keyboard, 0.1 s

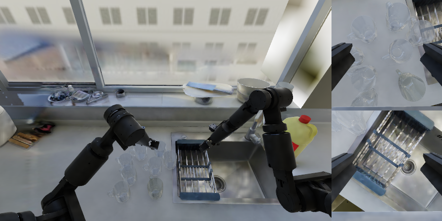R 196 573 456, -20 94 28, 82 0 57, 78. L -97 581 461, 11 90 41, 97 0 -25, 78. Base. Camera 805, 0 63 78, 100 0 0

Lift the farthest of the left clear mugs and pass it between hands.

B 5 1 0.0
